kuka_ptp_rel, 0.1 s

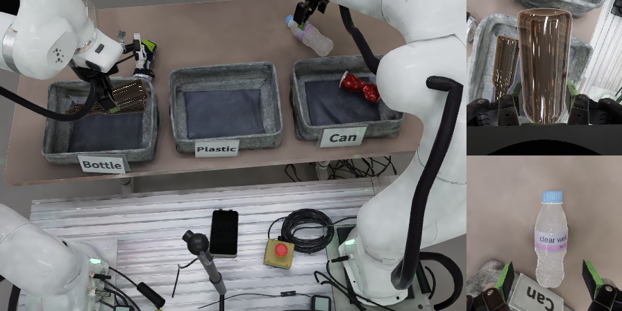R joints 9 16 1 -104 1 120 -30, 619 -297 95, -1 1 -100, 66 -75 -2, 87. L joints -35 -29 11 -141 -1 110 50, 343 239 181, -8 -9 -99, -96 -26 10, 52. Camera -188 -17 1033, 39 -3 -92, -7 -100 0

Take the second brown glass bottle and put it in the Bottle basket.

R: PTP_REL {A1 0.07, A2 0.06, A3 0.00, A4 0.12, A5 0.09, A6 -0.28, A7 0.10}
R: GRIP(86.5)
L: PTP_REL {A1 0.53, A2 0.21, A3 0.04, A4 -3.97, A5 2.21, A6 4.61, A7 1.37}
L: GRIP(12.1)
